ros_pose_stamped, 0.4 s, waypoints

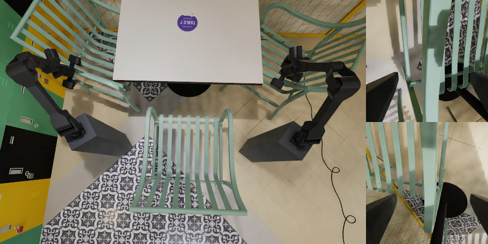R 391 -504 -75, 30 5 -95, -85 46 -25, 86. L 367 659 -126, 32 -13 -94, 89 -30 35, 82. Camera -142 11 1004, 21 1 -98, 4 -100 0
right_pose: {position: {x: 0.3909, y: -0.5036, z: -0.0748}, orientation: {x: -0.514, y: 0.843, z: -0.059, w: 0.144}}
right_gripper: {position: 0.0860}
left_pose: {position: {x: 0.3670, y: 0.6595, z: -0.1255}, orientation: {x: 0.801, y: 0.572, z: 0.095, w: 0.150}}
left_gripper: {position: 0.0820}

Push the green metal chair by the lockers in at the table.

right_pose: {position: {x: 0.4055, y: -0.4891, z: -0.0995}, orientation: {x: -0.513, y: 0.844, z: -0.061, w: 0.144}}
left_pose: {position: {x: 0.3827, y: 0.6600, z: -0.1528}, orientation: {x: 0.799, y: 0.575, z: 0.096, w: 0.147}}
left_gripper: {position: 0.0628}
